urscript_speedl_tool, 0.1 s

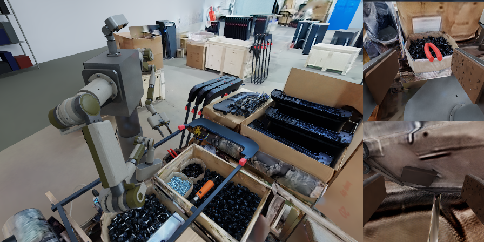R -204 922 654, -15 97 -20, 77 24 60, 83. L -107 804 1009, 52 46 -72, -80 -3 -60, 60. Camera 1002, 0 56 83, 100 0 0

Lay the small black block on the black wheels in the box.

speedl(in_tool([0.002, -0.018, 0.022, 0.00, 0.00, 0.00]), a=5) # right
rq_move(1) # right
speedl(in_tool([0.000, 0.000, 0.000, 0.00, 0.00, 0.00]), a=5) # left
rq_move(79) # left
